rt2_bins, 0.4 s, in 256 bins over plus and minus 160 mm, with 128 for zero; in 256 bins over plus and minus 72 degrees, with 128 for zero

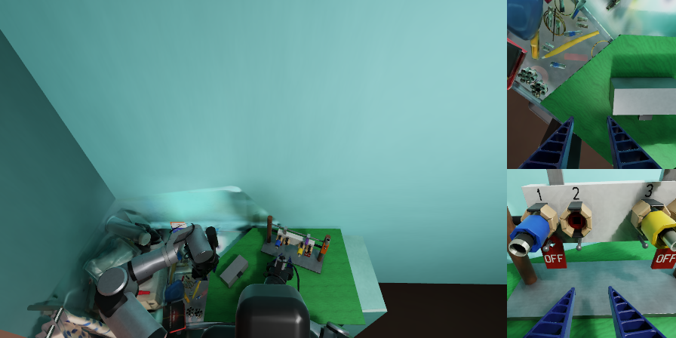R 466 -123 136, 91 -34 -22, -35 -94 -1, 39. L 339 215 222, 2 3 -100, 78 -63 0, 40. Camera -65 0 1267, 71 3 -71, 2 -100 -2

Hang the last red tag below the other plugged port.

0 134 149 127 129 129 127 155 128 128 128 128 128 128 157
